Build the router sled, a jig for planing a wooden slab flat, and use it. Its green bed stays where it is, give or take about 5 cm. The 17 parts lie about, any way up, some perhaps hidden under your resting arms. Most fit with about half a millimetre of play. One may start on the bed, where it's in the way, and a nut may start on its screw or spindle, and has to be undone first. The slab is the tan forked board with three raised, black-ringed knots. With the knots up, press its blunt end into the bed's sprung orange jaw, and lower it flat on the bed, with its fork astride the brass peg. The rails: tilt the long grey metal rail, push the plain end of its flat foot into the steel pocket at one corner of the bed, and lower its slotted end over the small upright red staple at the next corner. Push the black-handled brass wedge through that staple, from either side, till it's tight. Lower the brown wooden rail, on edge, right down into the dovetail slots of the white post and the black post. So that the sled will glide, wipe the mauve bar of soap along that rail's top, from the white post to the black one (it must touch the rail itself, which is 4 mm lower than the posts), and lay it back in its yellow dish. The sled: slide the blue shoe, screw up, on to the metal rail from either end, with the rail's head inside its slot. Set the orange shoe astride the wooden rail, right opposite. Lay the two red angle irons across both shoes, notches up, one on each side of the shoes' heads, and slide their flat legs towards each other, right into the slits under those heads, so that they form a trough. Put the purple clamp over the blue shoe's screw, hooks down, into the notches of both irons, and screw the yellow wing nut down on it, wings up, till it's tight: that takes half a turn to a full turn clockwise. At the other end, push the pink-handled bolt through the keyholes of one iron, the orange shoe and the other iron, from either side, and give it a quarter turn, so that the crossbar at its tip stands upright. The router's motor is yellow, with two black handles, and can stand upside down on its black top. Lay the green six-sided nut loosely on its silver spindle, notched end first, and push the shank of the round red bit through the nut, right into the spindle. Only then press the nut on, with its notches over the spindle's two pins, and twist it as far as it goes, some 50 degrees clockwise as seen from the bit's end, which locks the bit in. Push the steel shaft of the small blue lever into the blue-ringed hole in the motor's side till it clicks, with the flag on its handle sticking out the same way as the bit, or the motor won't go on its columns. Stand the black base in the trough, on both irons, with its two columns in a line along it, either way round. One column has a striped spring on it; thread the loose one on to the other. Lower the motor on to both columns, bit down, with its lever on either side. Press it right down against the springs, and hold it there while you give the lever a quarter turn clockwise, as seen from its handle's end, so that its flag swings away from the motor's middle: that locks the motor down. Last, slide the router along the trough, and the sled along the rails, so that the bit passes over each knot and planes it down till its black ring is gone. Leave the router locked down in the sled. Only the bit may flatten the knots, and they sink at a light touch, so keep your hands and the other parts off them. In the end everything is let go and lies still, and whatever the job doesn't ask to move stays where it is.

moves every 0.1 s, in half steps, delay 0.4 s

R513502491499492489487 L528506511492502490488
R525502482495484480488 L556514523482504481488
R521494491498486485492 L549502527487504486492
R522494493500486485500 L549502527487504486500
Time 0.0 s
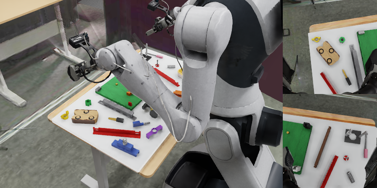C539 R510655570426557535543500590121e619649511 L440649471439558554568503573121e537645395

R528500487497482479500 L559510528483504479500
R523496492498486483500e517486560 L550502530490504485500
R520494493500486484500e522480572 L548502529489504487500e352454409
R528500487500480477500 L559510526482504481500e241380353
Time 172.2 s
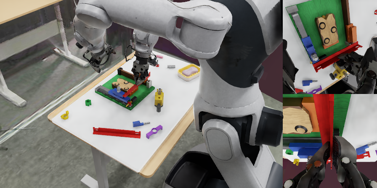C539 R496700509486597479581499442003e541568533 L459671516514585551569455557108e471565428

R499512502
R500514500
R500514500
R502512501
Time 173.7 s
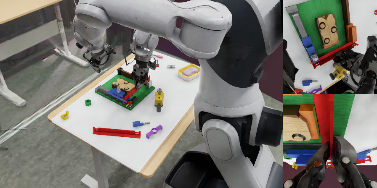C539 R496705509486597479581499442005e540573531 L459671516514585551569455557108e471565428

hold
hold
R504472507
R509442513
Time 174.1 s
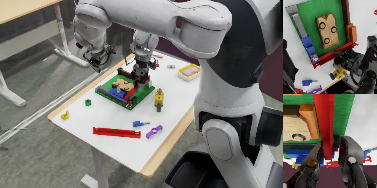C539 R496705509486597479581499442025e540572531 L459671516514585551569455557108e471565428

R501452513
R497480505
hold
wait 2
R504486524498502501540 L501516473492494498460
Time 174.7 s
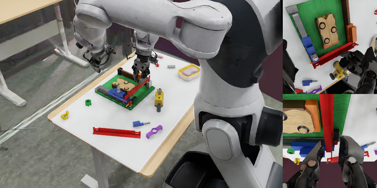C539 R497698511486597480581500442025e542566532 L459671516514585551569455557108e471565427

R508476550495506503540 L500532446485488494460
R510472571497508503540 L501538434484484492460
R512472571497508503540 L501538434484484492477
R513470570497508503540e514470510 L503540433482484491488
R511470569497508503527e510470501 L503540435481486493500
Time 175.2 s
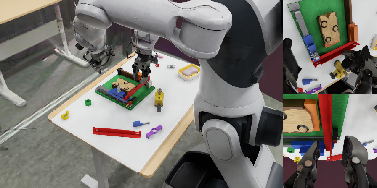C539 R498697513485596478581499441047e543564534 L459672513513587548566456560087e471565427

R512470571499506502511 L503540435481486493500e492520475
R513470570497506503500 L505540433482484491500e493522473
R510470571497508503500 L506538437484484490500
R512472571497508503500e506482500 L506538437484484492500
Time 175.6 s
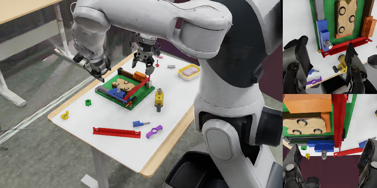C539 R500691525482595475578498437101e547559540 L458680500513591539557461573055e470566423

R511470569497508503500e500484492 L501542434481484493500
R512472573499506502500 L503540435482486491500
R505482545 L501540434482484491500
R501494521e489500480 L499540434481484493500e497528479
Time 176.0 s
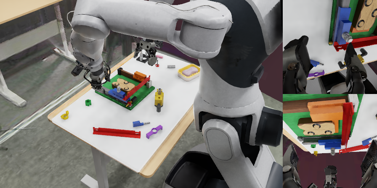C539 R502685537478594473575498434108e550555543 L459687488514595529546468583054e468569419

Re480502468 L501540434483484493500e497530479
R503504503 L502538438484484492500
R503502503 L500538436484484492500
L499536440483486493500
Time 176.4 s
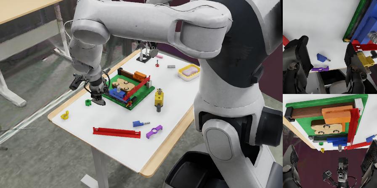C539 R503680547476593472572498431108e551553543 L459695475517597518535477591054e468572417

Re489504480 L500524459489490495500
Re485504478 L500520467491492496500
R503504503 L500520467491492496500
L500520467490492497500
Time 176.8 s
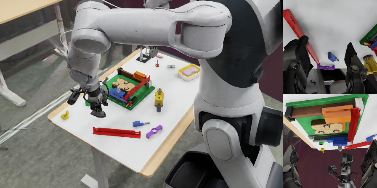C539 R503681548476593472573498431108e549553539 L459702462521597508524487596054e468577414

L502516476492494498500e501516490
L501512480495496497500e501516490
L502510486
L499508487498496499500
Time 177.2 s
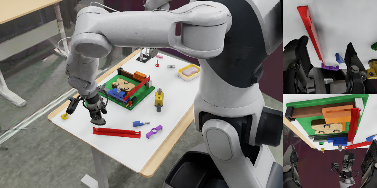C539 R504681548476593472573498431108e547553537 L459706455523597503517493598054e468580414

Re493502488 L501508488496496499500
Re493502488 L500508485
L502508486496498499500
L501506490
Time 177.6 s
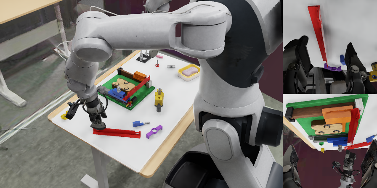C539 R504681548476593472573498431108e547554537 L459708452525597500515496599054e468583413

L501504496
hold
hold
hold
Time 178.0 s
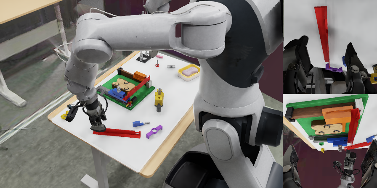C539 R504681548476593472573498431108e546554535 L459710449525597499513498599054e468584412

hold
L520504495500498500472
L541506494500498500472
L555504494499500498481
L552502499
L531500502
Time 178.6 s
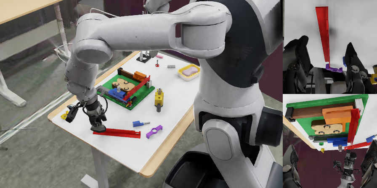C539 R504681548476593472573498431108e546554535 L459710449525597498512498599050e468584412

L525502500
L525504500
L529506499e500508484
L519512499e501514488
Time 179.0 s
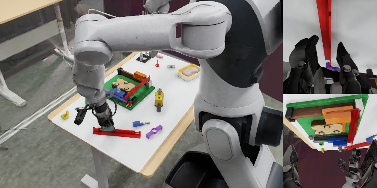C539 R504681548476593472573498431108e546554535 L469712447526597497512499599027e468583410

L510514501
L506514502
L503514503
L503514503
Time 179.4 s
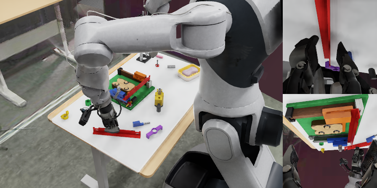C539 R504681548476593472573498431108e546554535 L473713447526597497512499599027e468584408

L503514503
L503512503
L501506502502500501473
L499502502502500501473
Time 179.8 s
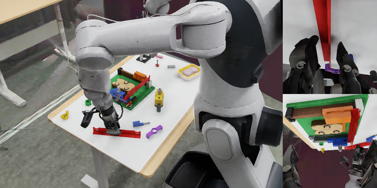C539 R504681548476593472573498431108e546554535 L474716447526597497512499599027e468587408

L499500502500500500485
hold
hold
hold
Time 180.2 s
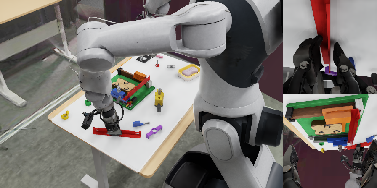C539 R504681548476593472573498431108e546554535 L475718447526597498512499599009e469588409

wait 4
L499470502
L499440504500498500498
L495428544501484502498
L498432580501470502498
L500446593504470501498
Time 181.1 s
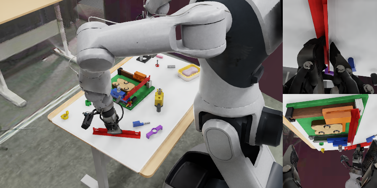C539 R504681548476593472573498431108e546554535 L475717447526597497512499599003e469588409

L499460582504474501498
L500468572502476501497
L502470571500476500498
L502468573502476501498
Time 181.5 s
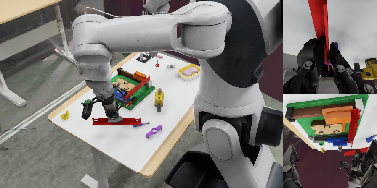C539 R504681548476593472573498431108e546554535 L475705456526597500498500600003e468582407

L502468573502476501498
L500468570502476501498e502484540
L500470570502476501498e504478547
L495468567499476502498
